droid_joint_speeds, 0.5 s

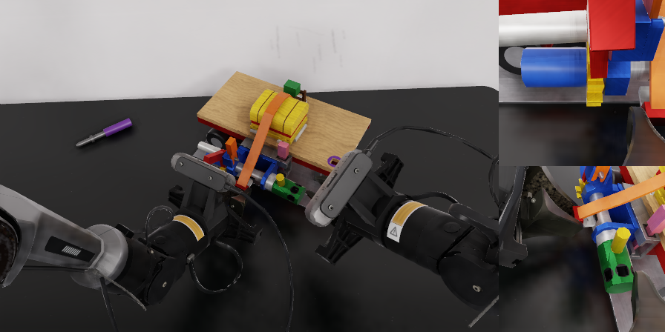R joints 37 88 -31 -1 -26 -22, 324 -62 126, 71 51 -49, 70 -62 36, 16. L joints -37 116 -39 -6 -47 4, 378 49 45, 77 -46 -43, -52 -86 0, 21. Camera 14 19 567, 62 2 -78, -1 -100 -3

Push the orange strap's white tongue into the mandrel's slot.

[0.00, 0.00, 0.00, 0.00, 0.00, 0.00, 0.83, -0.01, -0.08, 0.04, -0.02, 0.04, 0.01, 1.00]
